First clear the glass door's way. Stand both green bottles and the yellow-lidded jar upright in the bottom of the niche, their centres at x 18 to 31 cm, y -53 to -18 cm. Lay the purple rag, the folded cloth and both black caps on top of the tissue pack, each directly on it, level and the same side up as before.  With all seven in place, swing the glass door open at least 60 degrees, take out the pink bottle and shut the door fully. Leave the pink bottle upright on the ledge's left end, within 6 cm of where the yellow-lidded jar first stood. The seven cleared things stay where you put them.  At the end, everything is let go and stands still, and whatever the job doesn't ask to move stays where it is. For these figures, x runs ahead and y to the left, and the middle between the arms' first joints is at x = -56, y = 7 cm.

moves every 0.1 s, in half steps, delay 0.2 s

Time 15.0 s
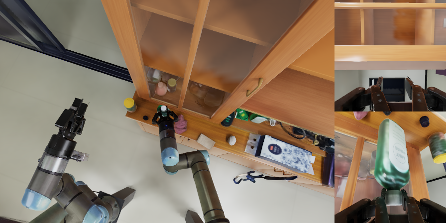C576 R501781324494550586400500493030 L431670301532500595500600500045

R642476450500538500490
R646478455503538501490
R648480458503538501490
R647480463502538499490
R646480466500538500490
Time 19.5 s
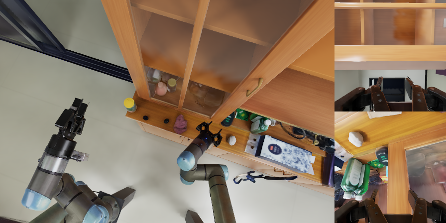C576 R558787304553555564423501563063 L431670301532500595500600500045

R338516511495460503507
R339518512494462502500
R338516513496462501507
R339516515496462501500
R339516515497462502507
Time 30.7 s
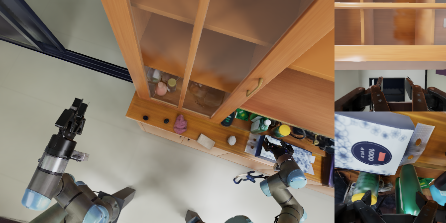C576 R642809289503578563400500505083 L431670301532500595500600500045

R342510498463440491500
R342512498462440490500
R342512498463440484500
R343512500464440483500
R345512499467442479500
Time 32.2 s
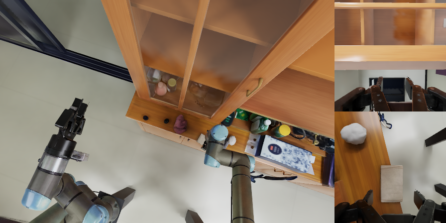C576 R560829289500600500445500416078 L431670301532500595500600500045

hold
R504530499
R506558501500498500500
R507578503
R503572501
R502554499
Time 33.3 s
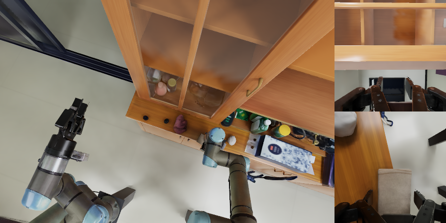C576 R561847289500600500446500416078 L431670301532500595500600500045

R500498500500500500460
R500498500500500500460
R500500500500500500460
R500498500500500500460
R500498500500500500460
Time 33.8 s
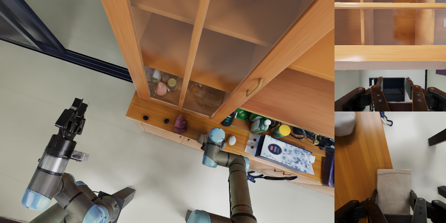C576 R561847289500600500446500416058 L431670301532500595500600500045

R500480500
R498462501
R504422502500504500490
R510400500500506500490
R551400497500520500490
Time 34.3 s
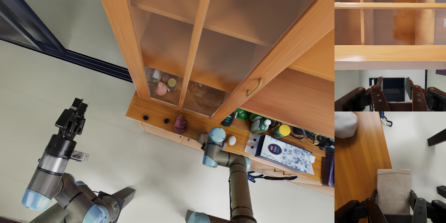C576 R561841288500600500446500416059 L431670301532500595500600500045

R586420492502532499490
R631446486502550499490
R649456484502560499490
R665468480500568500490
R664470481500570500490
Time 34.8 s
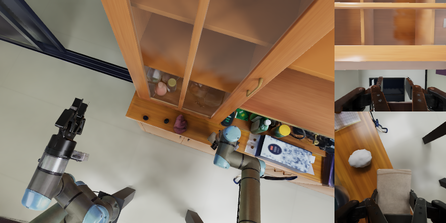C576 R581825286500600500425500434059 L431670301532500595500600500045

R664474481500570500490
R664476481500572500490
R664480481500572500490
R664480481500572500490
R664482481500568500490
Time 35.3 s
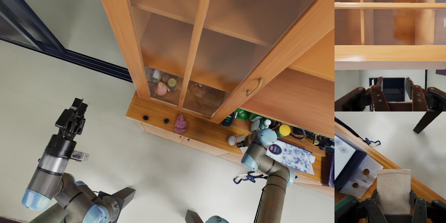C576 R618818282500600500401500484059 L431670301532500595500600500045

R661484481498566501490
R637498482498554501490
R614510486498544501490
R565536490499524498490
R535548495499514498490
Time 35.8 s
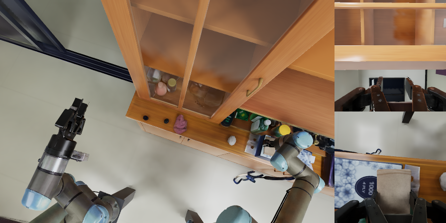C576 R650816278500600500405500530059 L431670301532500595500600500045

R506548498
R503536501
R500520500
R500512500
R499504498
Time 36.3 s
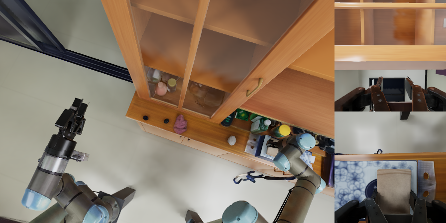C576 R655824278500600500407500536059 L431670301532500595500600500045

hold
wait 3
R500500500500500500514
R500500500500500500514
R503476501500500500514
R504450499500500500508
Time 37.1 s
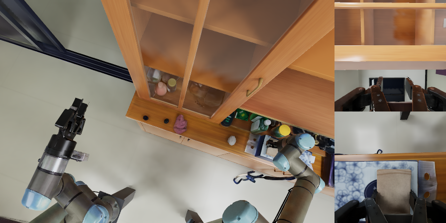C576 R655824278500600500407500536064 L431670301532500595500600500045

R485420503503498501500
R464406507
R410426520506492498500
R373452530508488497500
R342482534511484495496
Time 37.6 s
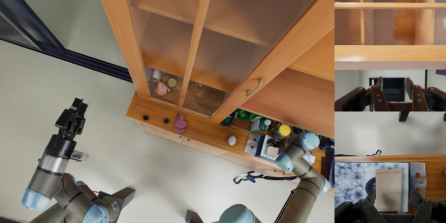C576 R649810279500600501406500534072 L431670301532500595500600500045

R341488536511484495500
R338494535511484498494
R339496537511482498500
R341500536511482498500
R341500536512482497500
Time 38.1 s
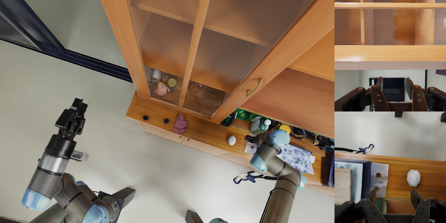C576 R617808286502600508403500523067 L431670301532500595500600500045

R339500534512484499495
R338500535512482499495
R338500535512482499493
R338502535512482499500
R338502535512482499500
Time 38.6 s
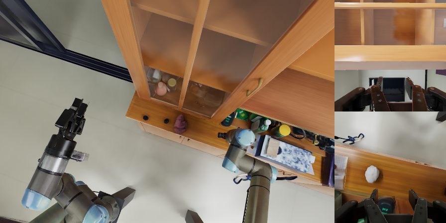C576 R581809293501599516400500510061 L431670301532500595500600500045

R338504535512482499500
R338508535512482499500
R339510534510484500500
R341510536510484500494
R340508538510484500494
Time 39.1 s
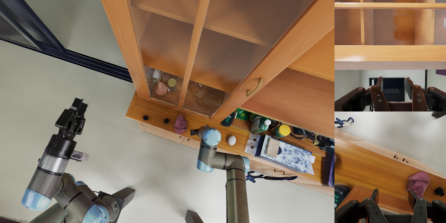C576 R544811301499597525400500496059 L431670301532500595500600500045

R340514538510484500493
R339518541510484500500
R368540541508488502500
R397560543507490503500
R451572535
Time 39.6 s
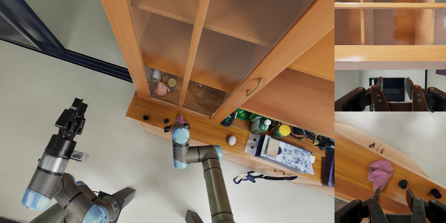C576 R505815311495594532402501483052 L431670301532500595500600500045

R477568530
R500540517
R500516510
hold
hold
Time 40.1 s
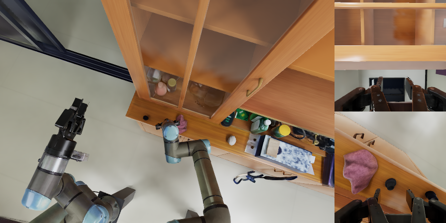C576 R499828316493594533402500481052 L430670301532500595500600500045

hold
R502522511
R503544519
R502568528
R500570529
R499560523
R500544517
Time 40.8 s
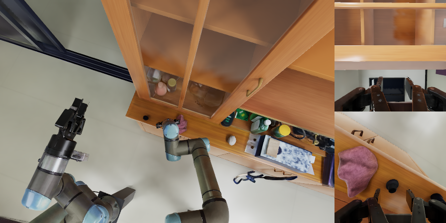C576 R500835319493594533402500481052 L430670301532500595500600500045

R498528511
R498520508
R498508504500500500460
R500502500500500500460
R500498500500500500460
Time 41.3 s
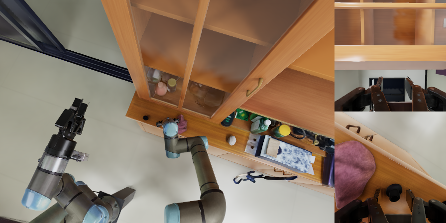C576 R499844322493594533402500481051 L430670301532500595500600500045

R500500500500500500467
R500500500500500500474
R500498500500500500474
R497480499500500500474
R497464499
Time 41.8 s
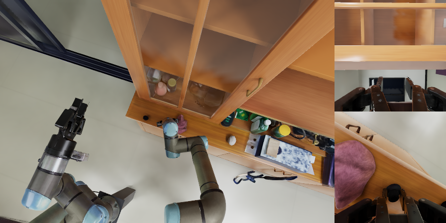C576 R499844323493594533402500481026 L430670301532500595500600500045

R504428499
R516408499
R557406488
R592424479502498499490
R632448466502496499490
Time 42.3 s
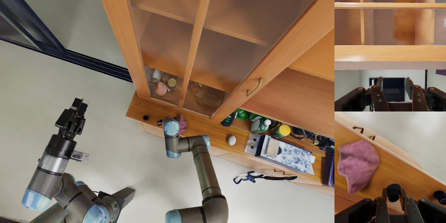C576 R502830322493594533402500481026 L430670301532500595500600500045

R642460464
R654472461500496500490
R653474462500496500490
R653478459500494500490
R652478460
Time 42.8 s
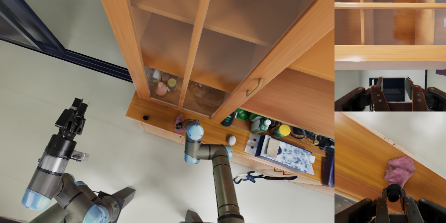C576 R534821314493594533403500478026 L430670301532500595500600500045

R653482459500496500490
R654484461500496500490
R654484461500494500490
R654484461
R652484460500494500490
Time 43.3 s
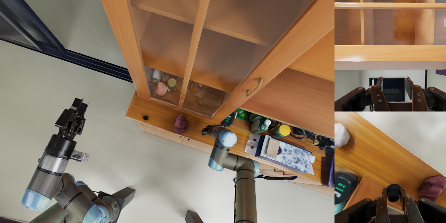C576 R569818305491594533403500474026 L430670301532500595500600500045

R653484459
R654484461500494500490
R656484462
R656486462500494500490
R653490462
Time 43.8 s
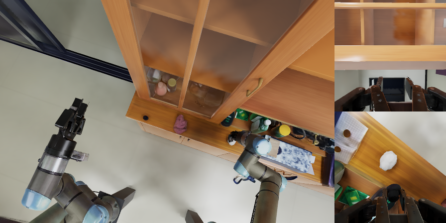C576 R600815297490594532404500471026 L430670301532500595500600500045

R654490461500494500490
R654492461
R656494459500496500490
R654496461500496500490
R653498462
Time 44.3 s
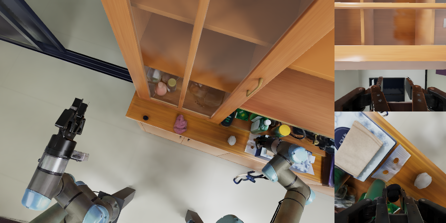C576 R638812287489594532405500467026 L430670301532500595500600500045

R653502462500496500490
R630516467
R609528472500496500490
R559544484
R532550493
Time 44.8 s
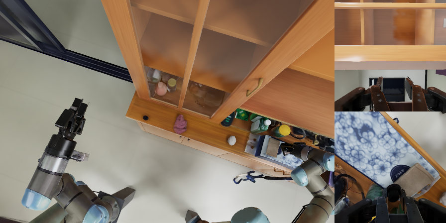C576 R669814279488594532406500465026 L430670301532500595500600500045

R504544499
R502534499
R499518498
R500510500
hold
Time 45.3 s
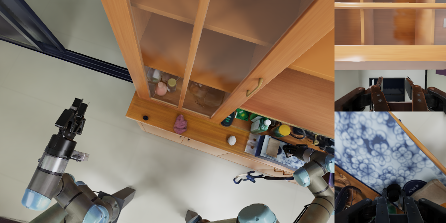C576 R673822278488594532407500464026 L430670301532500595500600500045

hold
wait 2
R500500500500500500516
R500500500500500500516
R503476491500500500516
R509450482500500500508
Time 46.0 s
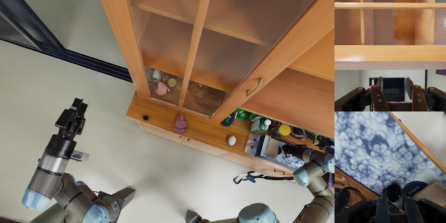C576 R673822278488594532407500464030 L430670301532500595500600500045

R482430483
R448430492
R387452509502502499500
R358470519500504500500
R334488530
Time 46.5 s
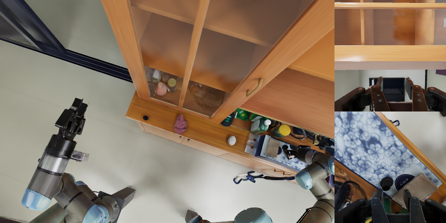C576 R665811276488594532407500464042 L430670301532500595500600500045

R337490531500504500500
R334494530
R335494532502504499500
R334496533500504500500
R335498532500506500500
